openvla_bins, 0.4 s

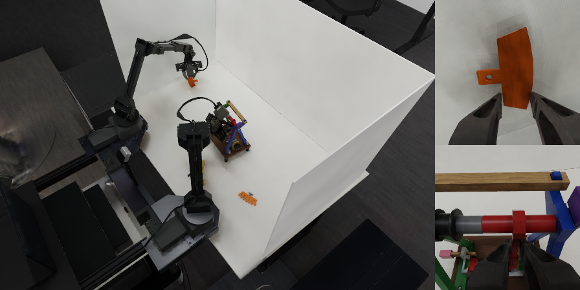R 61 -81 1358, 74 -7 67, 51 71 -49, 7. L -163 -400 1743, -1 58 81, -98 15 -12, 30. Camera 1231, 0 -58 -81

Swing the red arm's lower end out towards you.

123 128 124 110 100 147 0 132 151 107 151 127 130 0
